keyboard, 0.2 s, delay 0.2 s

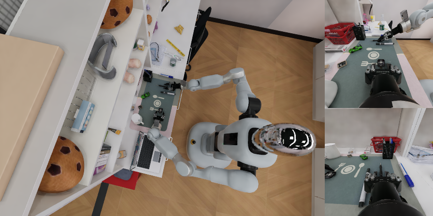R 34 1435 558, -85 50 17, 20 0 98, 36. L -3 1436 311, 16 61 78, 98 0 -20, 56. Camera 1447, 1 97 23, 100 -1 0

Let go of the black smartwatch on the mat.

R> d19 r20 s4 z2 L> r9 s2 z2
